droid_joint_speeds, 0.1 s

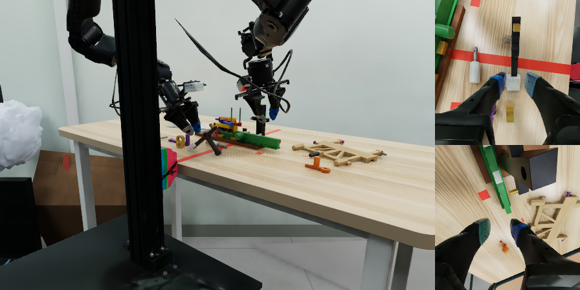R joints 44 31 -68 81 35 20 -74, 315 -138 93, 18 -9 -98, 90 -37 20, 25. L joints -22 -41 68 88 -23 -29 19, 199 23 56, 8 -64 -76, -99 -13 0, 26. Camera -400 -547 230, 75 61 -25, 63 -77 0

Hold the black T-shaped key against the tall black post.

[0.00, 0.00, 0.00, 0.00, 0.00, 0.00, 0.00, 0.74, 0.01, 0.23, 0.02, -0.27, 0.14, 0.01, -0.10, 0.74]
